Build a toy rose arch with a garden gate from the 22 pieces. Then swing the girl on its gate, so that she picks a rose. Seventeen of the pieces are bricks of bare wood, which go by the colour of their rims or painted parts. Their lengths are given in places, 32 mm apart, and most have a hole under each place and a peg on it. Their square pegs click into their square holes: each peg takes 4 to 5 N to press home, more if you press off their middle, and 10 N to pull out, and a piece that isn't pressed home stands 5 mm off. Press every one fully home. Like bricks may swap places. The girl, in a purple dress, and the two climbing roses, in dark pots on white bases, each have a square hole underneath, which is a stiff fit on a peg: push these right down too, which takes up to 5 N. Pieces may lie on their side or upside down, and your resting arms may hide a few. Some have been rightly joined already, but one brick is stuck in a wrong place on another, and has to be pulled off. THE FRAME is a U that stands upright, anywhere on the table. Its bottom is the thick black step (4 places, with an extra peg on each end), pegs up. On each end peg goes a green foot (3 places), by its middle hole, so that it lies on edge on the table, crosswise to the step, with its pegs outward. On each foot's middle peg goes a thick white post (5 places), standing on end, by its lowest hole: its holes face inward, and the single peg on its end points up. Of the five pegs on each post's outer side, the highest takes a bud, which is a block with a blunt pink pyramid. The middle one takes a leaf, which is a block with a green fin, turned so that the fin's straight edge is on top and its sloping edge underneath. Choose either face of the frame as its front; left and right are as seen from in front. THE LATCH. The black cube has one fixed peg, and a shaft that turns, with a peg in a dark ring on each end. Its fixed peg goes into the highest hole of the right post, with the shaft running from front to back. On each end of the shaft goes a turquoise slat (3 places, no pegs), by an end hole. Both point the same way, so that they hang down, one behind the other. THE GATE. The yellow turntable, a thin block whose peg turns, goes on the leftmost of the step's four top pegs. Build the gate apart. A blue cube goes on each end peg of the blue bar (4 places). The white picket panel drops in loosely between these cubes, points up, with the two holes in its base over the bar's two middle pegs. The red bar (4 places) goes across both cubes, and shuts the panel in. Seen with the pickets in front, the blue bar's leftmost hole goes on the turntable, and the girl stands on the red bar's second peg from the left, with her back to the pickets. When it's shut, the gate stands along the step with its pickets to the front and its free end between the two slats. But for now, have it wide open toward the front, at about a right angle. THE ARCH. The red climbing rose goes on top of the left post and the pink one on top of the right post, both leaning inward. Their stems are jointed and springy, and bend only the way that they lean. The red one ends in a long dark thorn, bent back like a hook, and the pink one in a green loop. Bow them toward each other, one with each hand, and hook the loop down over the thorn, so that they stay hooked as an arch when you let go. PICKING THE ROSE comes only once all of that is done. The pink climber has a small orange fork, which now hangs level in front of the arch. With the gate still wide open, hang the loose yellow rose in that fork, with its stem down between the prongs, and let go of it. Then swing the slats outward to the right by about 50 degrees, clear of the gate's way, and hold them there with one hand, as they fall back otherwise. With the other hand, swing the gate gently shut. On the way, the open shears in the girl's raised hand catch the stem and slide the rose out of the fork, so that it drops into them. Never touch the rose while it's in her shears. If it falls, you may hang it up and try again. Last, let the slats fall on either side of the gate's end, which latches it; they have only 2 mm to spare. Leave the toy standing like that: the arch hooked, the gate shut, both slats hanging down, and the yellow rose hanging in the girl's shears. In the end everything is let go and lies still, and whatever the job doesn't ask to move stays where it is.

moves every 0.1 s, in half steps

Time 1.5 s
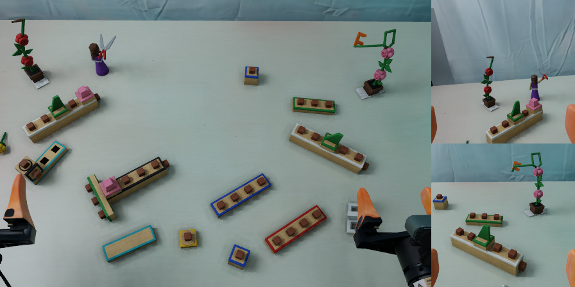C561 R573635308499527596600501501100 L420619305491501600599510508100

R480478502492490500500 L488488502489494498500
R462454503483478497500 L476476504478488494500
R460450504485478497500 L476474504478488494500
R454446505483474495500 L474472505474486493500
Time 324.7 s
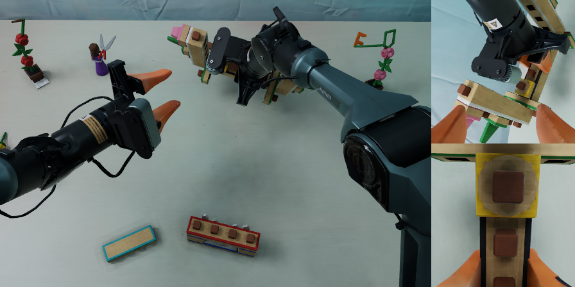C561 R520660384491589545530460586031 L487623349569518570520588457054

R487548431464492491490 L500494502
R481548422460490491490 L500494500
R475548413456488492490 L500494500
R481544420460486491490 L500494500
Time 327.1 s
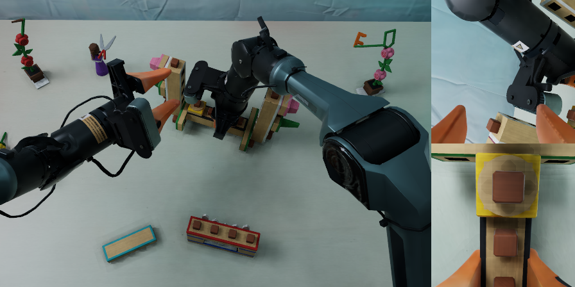C561 R507671361482598507529499596031 L487623349570517570520588458054

R517530470488488488490
R517530470490488488490
R519530470489488486490
R517530470490488488490
R517530470490488488490
R519530470489488486490
R519530470490488488490
R517530470490488488490
R517530470489488486490
R519530470489488486490
R517530470490488488490
R519530470490486488490
R519530470489486486490
R519530470490488488490
R519530470490488488490
R519530470490488488490
R519530470490488488490
R519530470490488488490
R519530470490488488490
R516524475490490488490
R513518481492492489490
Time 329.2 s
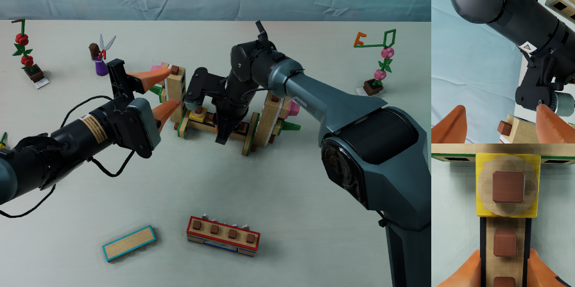C561 R508673358485599503525501597031 L487623349570517570520588458054

R508512488495494493490
R507508495497496496490
R506506497
R506508497
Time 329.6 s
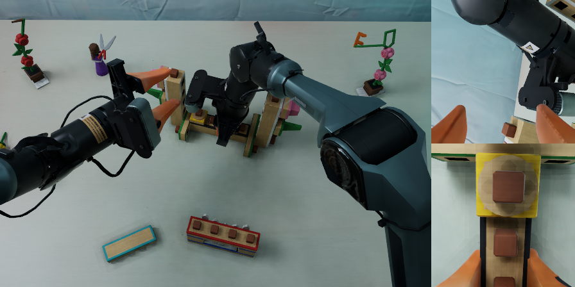C561 R508673358486599502524501597031 L487623349570517570520588458054

R506508497
R504506497497500496490 L479508520489488498500
R504506499 L458516538479476496500
R502506502495502497490 L442526548470466493500
R501506504 L432532552464462493500
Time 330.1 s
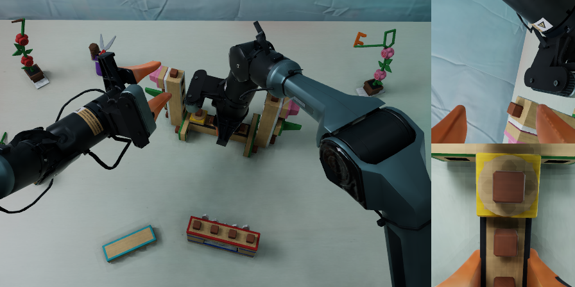C561 R508673358486599501524502597031 L481624355562522576527584453054

R503506504497502496523 L431536546464462491500
R502506502498502498523 L431536542463462489500
R506486499498502498518 L430536538465462486500
R511470496 L429538534465460486500
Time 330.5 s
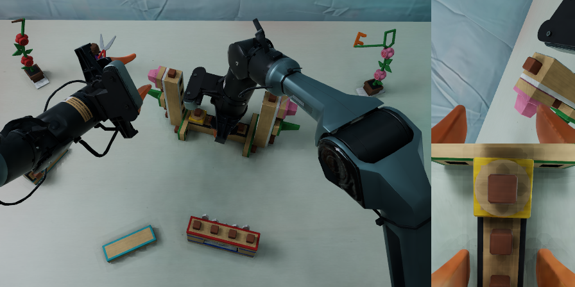C561 R507672359485599502525502597053 L470627362547532582542574447054

R511446502500502498500 L432538529467462486500
R510428510504502501500 L433540523467464486500
R510442510 L450536516473472489500
R503448524509502504500 L456534513476474490500
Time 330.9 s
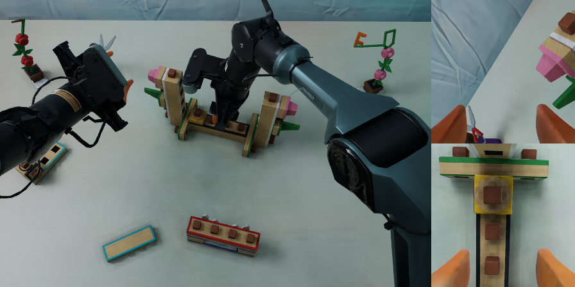C561 R507660361482598506525498597053 L461630367534541585556564447054

R495452536512502508500 L457536510478474490500
R490448545516502511500 L453534509477474488500
R491440549519500513500 L452536507475472488500
R493436548519500515500 L452536507475472488500
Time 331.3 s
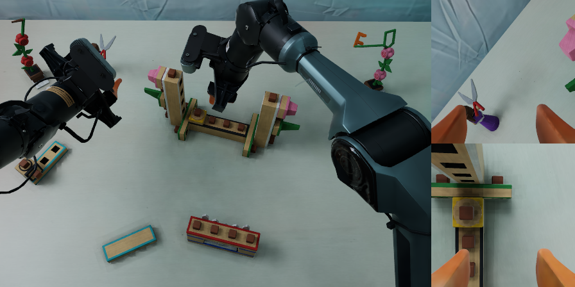C561 R504651369476596516526491596053 L454633368525547585566555449054

R495434548521500514500 L454536505475472488500
R502430544521500514500 L454536503477472488500
R510426541521500512500 L453536499477472486500
R515428538521498512500 L457534498477472488500
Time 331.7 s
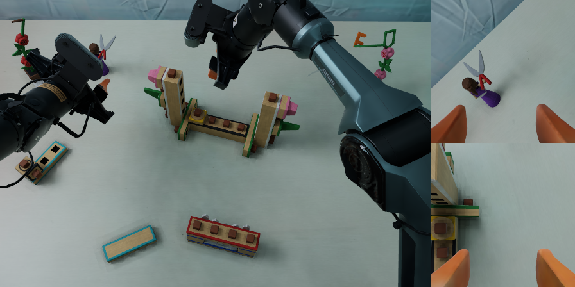C561 R504639376469591527527481594053 L446636369516553583576546455054

R525426534520498510500 L456534496477472486500
R532426529520498508500 L456534494477472488500
R533430526520498508500 L458534494477472486500
R544434518518498507500 L458534492477472486500
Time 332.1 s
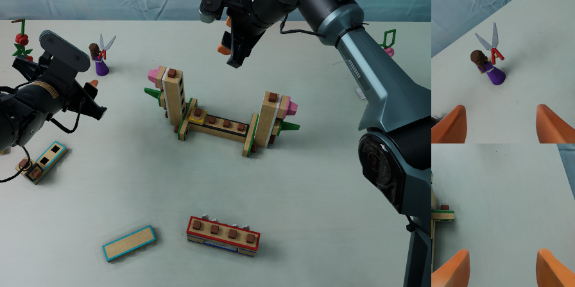C561 R509626381463585538527471592053 L439638369508560580585538463054

R553436512517498505500 L459534489477472486500
R556444506515498501500 L461534487477472486500
R564456496510498500500 L462534485477472486500
R571466489508498499500 L462532485477474488500
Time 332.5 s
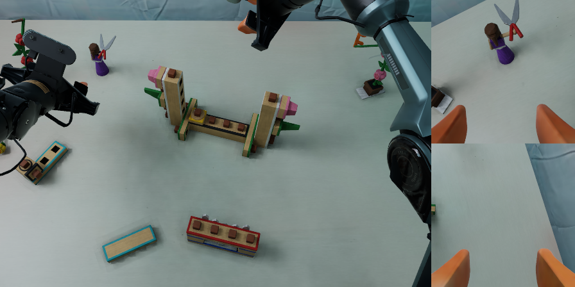C561 R518615382461580545527463589053 L433641368501566575592528474054

R570474485506496497500 L464532484479474488500
R572488474 L466532482479472488500
R574500463497496496500 L466532480479470486500
R572510460493494497500 L466532480479472488500
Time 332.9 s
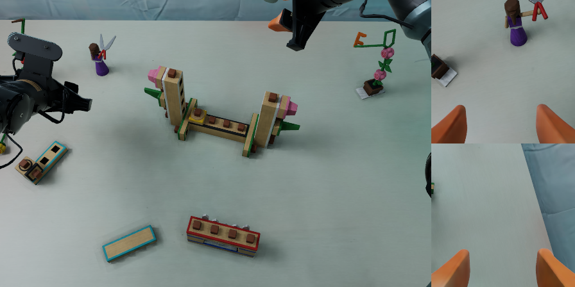C561 R530610378461579547525459588053 L427643366496572569597519486054

R566524453490494500500 L467530478479474488500
R561538444484492503500 L469530477479472486500
R552546439482492503500 L471530477479472486500
R541556437479492508500 L473530475479472486500
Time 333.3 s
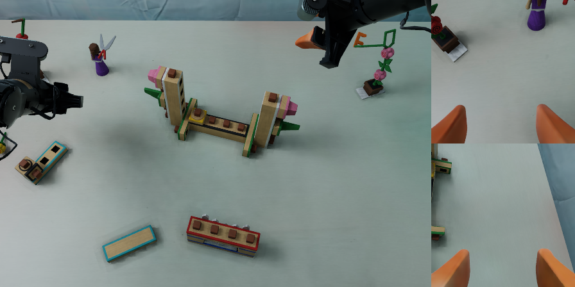C561 R540613369458580542523464590053 L422646363491578562599512499054

R532564435478492510500 L474530472479472486500
R526568434476492513500 L476530472479472486500
R514574436473492519500 L476530470479470486500
R504576436472494524500 L476528468479468486500
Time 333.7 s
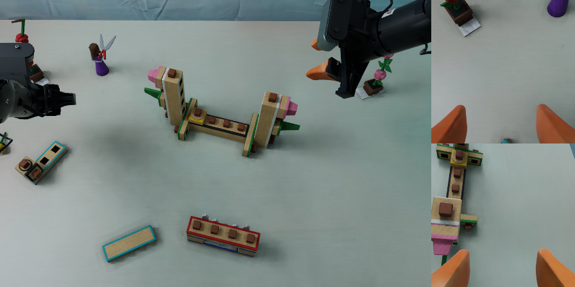C561 R545622360451581532522476594053 L418648360488583554599506513054

R498568445476494523500 L480526469481470485500
R485570452475498527500 L479526465479468484500
R476574458473500532500 L478528461476464482500
R480556469478500525500 L484526468479474488500
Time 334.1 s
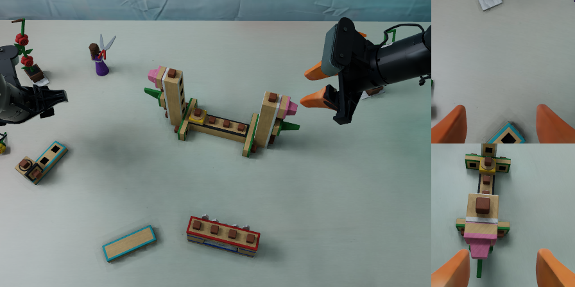C561 R543631352439576524524490596053 L414650356487588545596499529054

R476554482481500520500 L485526464479472486500
R473556489485500515500 L484524460477468484500
R470556493486500511500 L483526454474460481500
R471552495489500506500 L486526450474458481500
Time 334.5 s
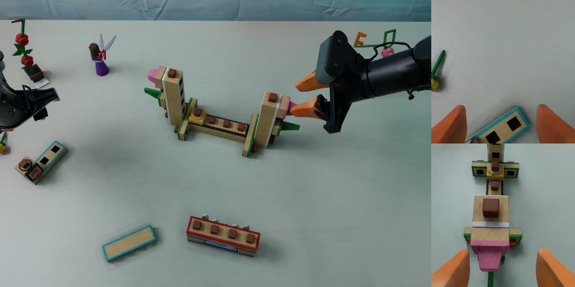C561 R539637352434573521526496596053 L411652350487593534589495546054

R477538496491500504500 L490524449472458481500
R487528494493498503500 L492522449472458481500
R492524491493498503500 L494522446472458479500
R496522491492498501500 L496520446472458479500
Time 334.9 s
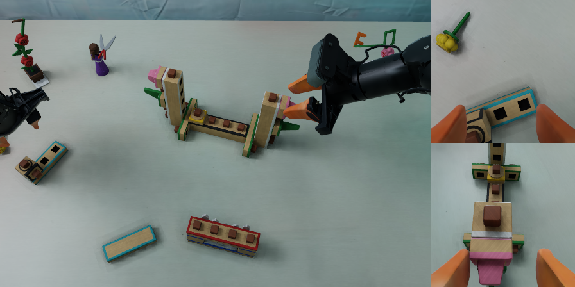C561 R537638352434572521526496596053 L409653343490597521575493566054

R496522491490498502500 L500520445470458479500
R496522491490498502500 L502520447470460481500
R496522491490498502500 L504518458477472486500
R496522491490498502500 L505522464480478490500
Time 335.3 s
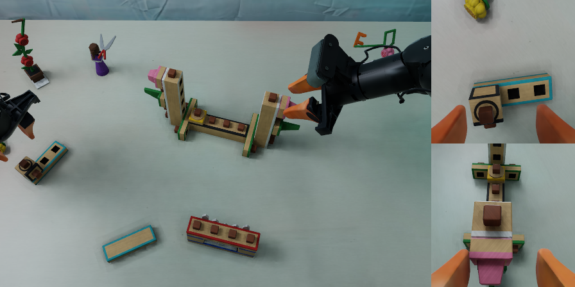C561 R537638352434572521526496596053 L408655337496599509561495579054

R496522491490498502500 L504524469482480489500
R496520491492498501500 L504526469482480491500
R496516491492498501500 L505524473484486493500
R497510493 L506526477487492494500
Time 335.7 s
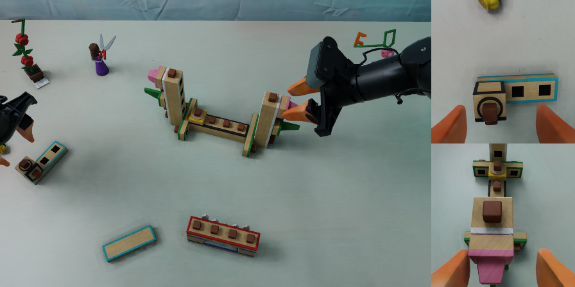C561 R537640352434572520526498597053 L408656335498600506554496584054

R497508493 L504530479487496496500
R497506493 L504534479487496496500
R497506493 L504534481489498496500
R497506493 L505528483491498498500
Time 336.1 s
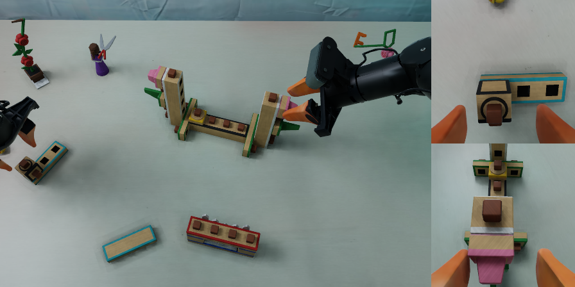C561 R537640352434572520526498597053 L408659334499600503553498585054

R497506493 L503522485491498498500
R497506493 L503518485491498498500
R497506493 L503516485491498498500
R497504493 L503516485491498498500
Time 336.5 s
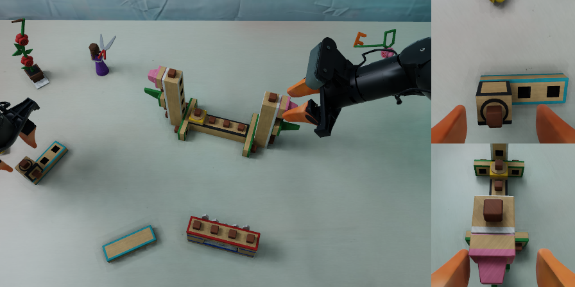C561 R537641352434572519526499597053 L408659334499600503553498585054

R499502494 L503516485491498498500
R499502496 L503516485491498498500
L503516485492498500500
L503514485492500500500
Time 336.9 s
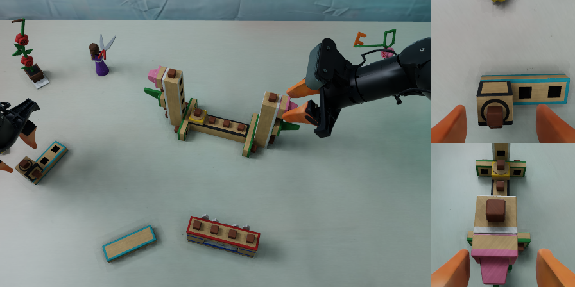C561 R537641351433572518525499597053 L408660333499600503552498585054

L504512487494500499500
L504510489
L504510489
L504510489
L502510489
L502510489
L502510491
L502510491
L504510491
L504508489
L502508489
L502510491
L502510491
L504508491
L502508491
L502508489
L502508491
L504510491
L502508491
L502508491
L502510491
L502510491
L502508491
L504508491
L502510491
L502508491
L504508489
L504508489
L504508491
L504508491
L502508489
L502508489
L502508491
L504508491
L504508491
L504508491
L502508489
L502508489
L502508491
L504508491
L504508491
L504508491
L502508489
L502508491
L502508491
L502508491
L502506491
L500506492
L501506494
L503506493
L503506493
L501506494
L501506494
L501506494
R487510498 L499522494496498499500
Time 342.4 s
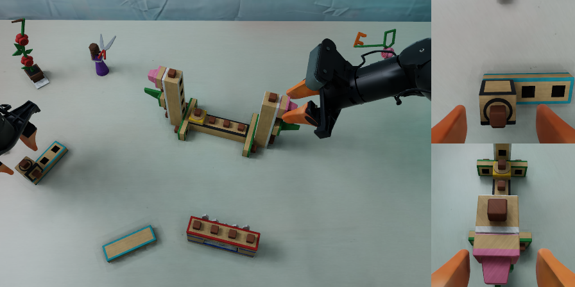C561 R537641351433572518525500597053 L409661333500600502552499585054

R477518498 L497534494
R478518500 L497534494
R481516508 L499532496
R484514511 L499528496
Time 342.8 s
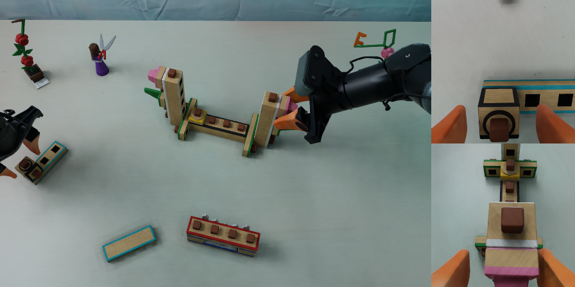C561 R533644350433573516524501597053 L408665333500600501552499586054

R492510512506504501500 L499522496
R492510512506502501500 L501522494
R492510512 L501522494
R490510512 L501524494
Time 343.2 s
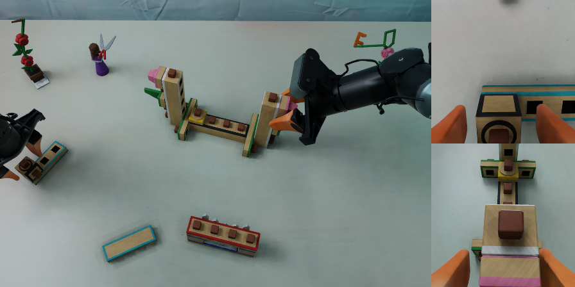C561 R532646351433572517525501597053 L408668333500600501551499586054

R494506509 L501518496
R496504509 L501516496
R496504509 L501514494
R496506509 L501514494
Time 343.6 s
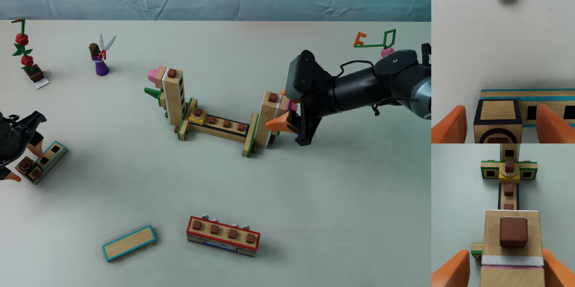C561 R530647351433572516524500597053 L408669333499600501551499586054

R496506509 L501516494
R498504509502502500484 L501512494498500500483
R500500508502502500484 L501510494498500500483
R500498508504502499493 L503508493498500500492
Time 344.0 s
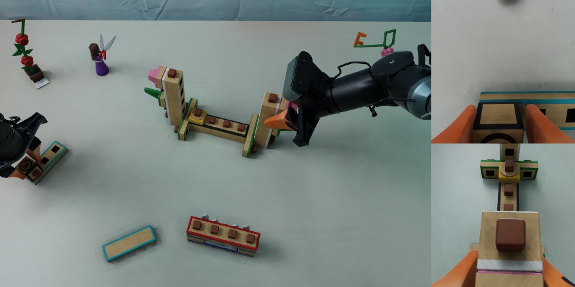C561 R530648351433572516524500597038 L408670333499600501551499586038

R500498508 L501506494
R501498508 L501506494
R501498508 L501506494
R501498508502502500462 L501506494496500499462
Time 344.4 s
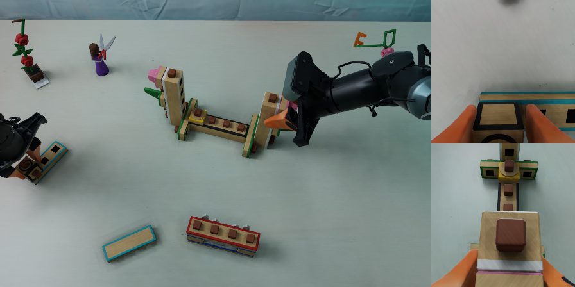C561 R530648351433572517524500597035 L408671333499600502551499586034

R501498508502502500462 L501506494496500499462
R501498506502502500469 L501506494496500501470
R501498506504502499469 L501506494496500501470
R501498506504502499469 L503506493496500499470
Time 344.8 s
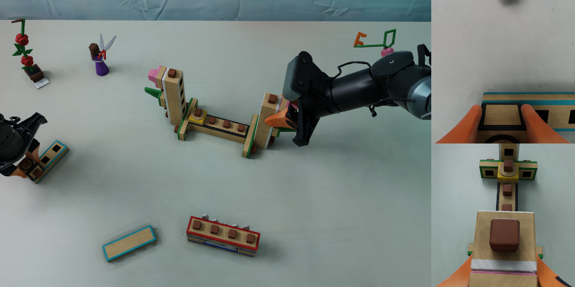C561 R530648351433572517525500597032 L408671333499600502551499586031

R501498508 L503506493
R501498508 L503506493
R501498508 L501506494
R501498508 L501506494
R501498508 L501504494
R501498508 L501504496
R501498506 L501504496
R501498506 L501504496
R501498504 L501504496
R501498504 L501506496
R501498504 L501506496
R501498504 L501504496
R501498504 L501504496
R501498504 L501504496
R503498504 L501504496
R503498504 L501504496
R501498504 L501506496
L501506496
L501504496
R503498504 L501504496
R503498504 L501506496
L501506496
L501504496
L501504496
L501504496
L501484496
L501464496
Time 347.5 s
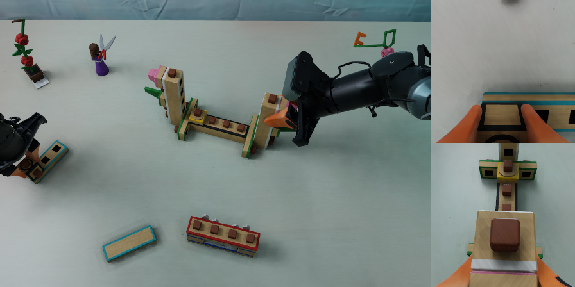C561 R530648351433572517525500597032 L408670333500600501551500586031

L501424496
L500390498
L507376525513502502490
L511380549523502502490
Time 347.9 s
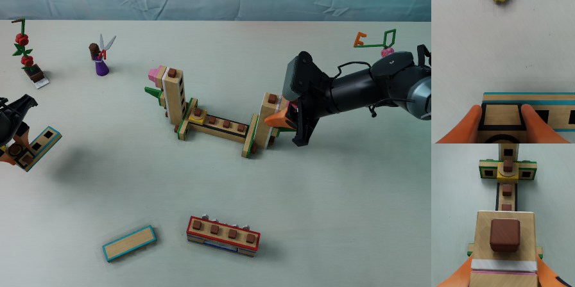C561 R530648351433572517525500597032 L408655335500600502551498586031

L530394574532504498490
L551406588538508495490
L562422582537510491490
L564432571533510490490
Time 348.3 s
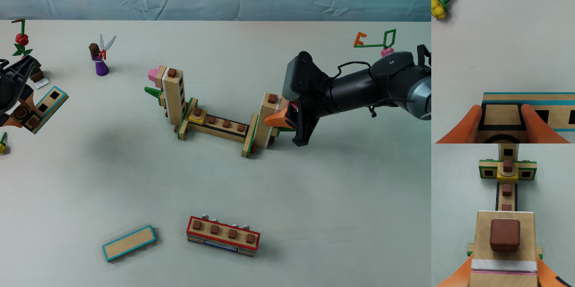C561 R529648351433572517525500597032 L415643348503598519554482582031

L559438566533510490490
L542452547525508493490
L545454544525508493490
L554452547527510493490
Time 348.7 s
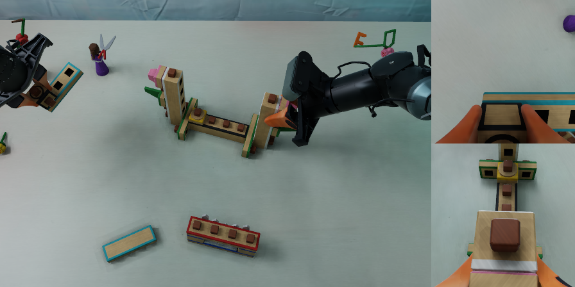C561 R529648351433572517525500597032 L423638356509595530555470578031

L563444555531512490490
L549454544525510493490
L551454541525510491490
L559454542527512491490
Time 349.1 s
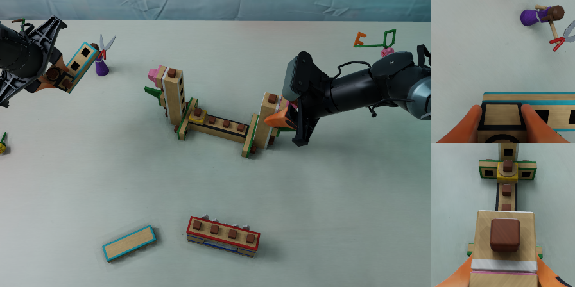C561 R529648351433572517525500597032 L431633362515590541557459571031

L570448548530512488490
L554456537523510492490
L555456534523510492490
L562456537524510489490
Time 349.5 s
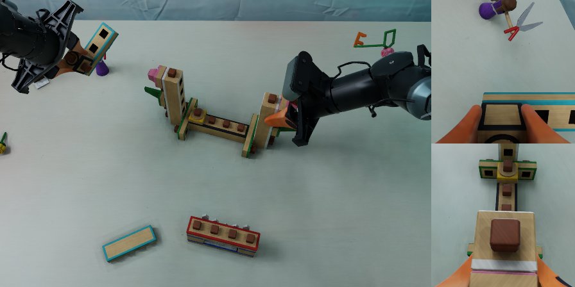C561 R529648351433572517525500597032 L440627368522584549558448563031

L575452541530510486490
L557460532524508489490
L559458530524508489490
L565456530524508487490
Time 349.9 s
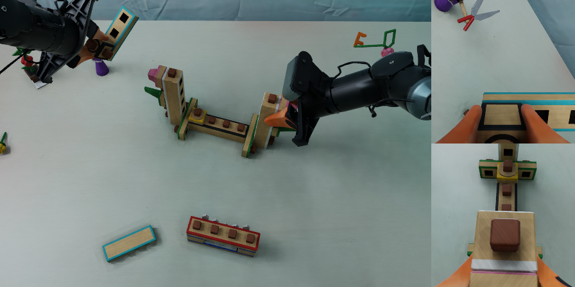C561 R529648351433572517525500597032 L450623373530577557556438554031

L578450534528508485490
L558458526522506490490
L559458523522504488490
L566454524526504485490
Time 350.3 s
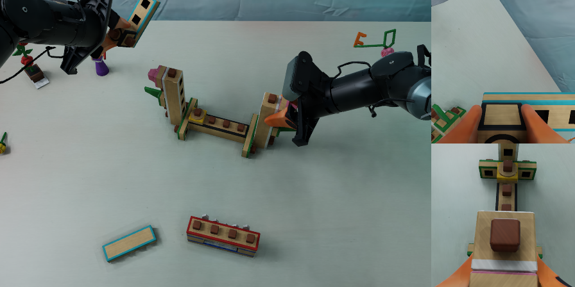C561 R529648351433572517525500597032 L460619377537568563553429546031

L580450525529504482490
L561458519522504488490
L560464515522502486490
L568466516523500481490
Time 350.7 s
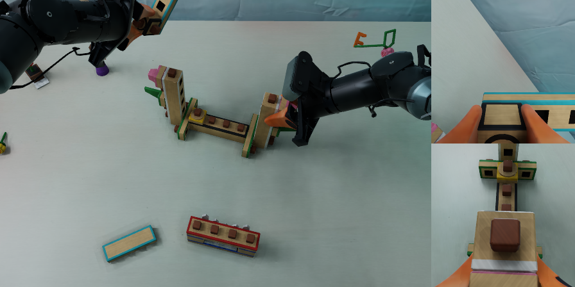C561 R530648351433572517525500597032 L472615380543558570547420537031

L579460518526496479490
L559470511519498484490
L560482507517494484490
L568488505519490480490
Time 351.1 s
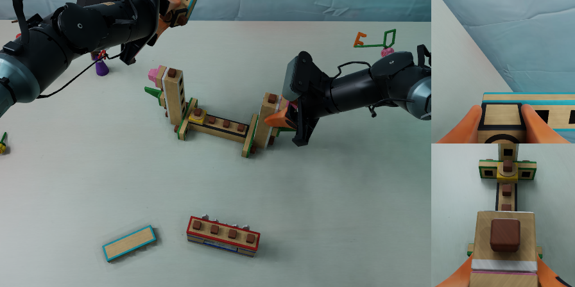C561 R530648351433572517525500597032 L483612382547546576537412530031

L570490505520486478490
L571510497518480478490
L563526490516474479490
L549528489515474481490
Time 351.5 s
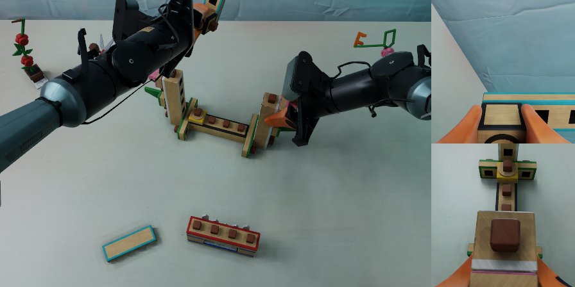C561 R530648351433572517525500597032 L495617381543535584524407527031

L535540481513474483490
L526546475514472489490
L519554470514470489490
L515556461514472489490
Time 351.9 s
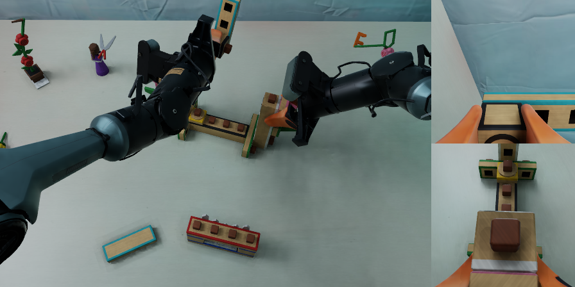C561 R530648351433572517525500597032 L501627376531528591515404524031

L510556455517476491490
L507552452521478492490
L504530467517484493490
L513522461520492490490
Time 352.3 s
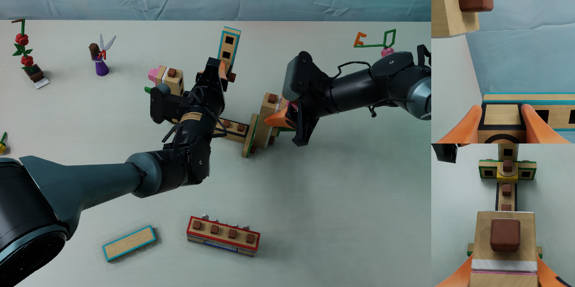C561 R530648351433572517525500597032 L502638368522520595510402518031

L520518455522498488490
L520520454524500487490
L521514461520504490490
L525502471518506488490
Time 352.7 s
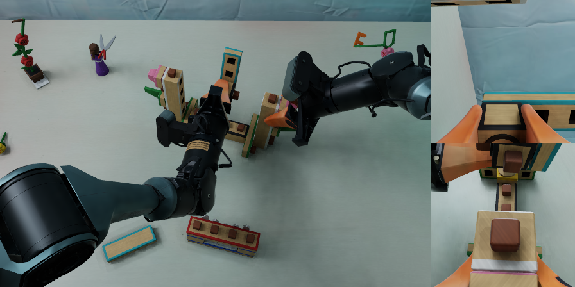C561 R530648351433572517525500597032 L505643362522510597504401510031

L528494476516508489490
L528492478516510489490
L525494481515510491490
L519494484513508491490
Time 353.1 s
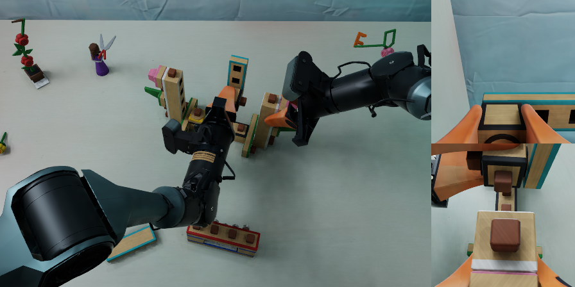C561 R530648351433572517525500597032 L508644360525503597499400504031

L519490492509506494490
L520486498507504497490
L521482502507504497490
L523478504509504496490
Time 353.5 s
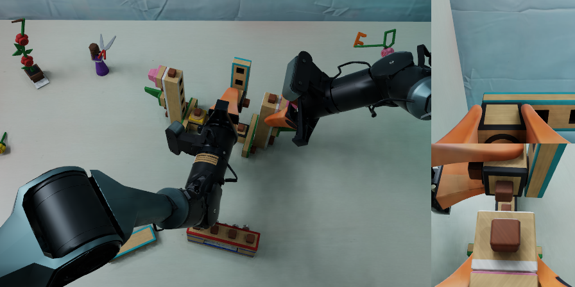C561 R530648351433572517525500597032 L510645360526502596497400503031

L519480503508502499490
L514480499508502499490
L512482498506502499490
L509482496506502499490
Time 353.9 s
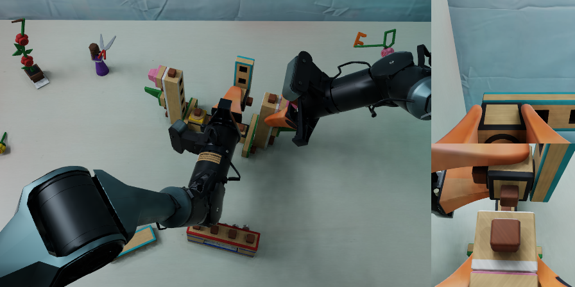C561 R530648351433572517525500597032 L511645361527501596496400502031

L507482497506502499490
L507482497506502499490
L507484497506502501490
L507482497506502499490
L507482497506502499490
L507482497506502501490
L507484497506502499490
L507482497506502499490
L507482497506502499490
L507484497506502501490
L507482497506502499490
L507482497506502499490
L507482497506502499490
L507484497506502501490
L507484497506502501490
L507484497506502499490
L507484497506502499490
L506484497
L506486499
L506486499
L506486497
L506486499
L506486499
L506486499
L506486497
L506486497
L504488497
L504488499
L504490499
L493486507500500492490
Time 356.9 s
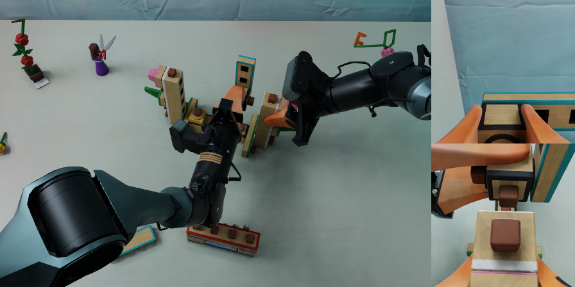C561 R530648351433572518525500597032 L512644360527500596496400501031

L483482516499500484490
L477478521496500476490
L469476528493500473490
L475480521492500469490
